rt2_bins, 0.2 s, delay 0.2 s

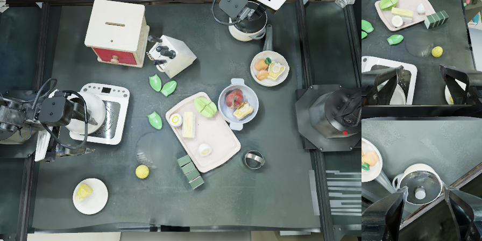R 267 -189 162, 3 5 -100, 67 74 5, 49. L -62 200 152, -15 -67 -73, -98 1 19, 59. Camera -141 -11 708, 20 -1 -98, -2 -100 1

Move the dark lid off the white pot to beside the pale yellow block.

0 140 121 126 127 127 141 45 128 128 128 128 128 128 0
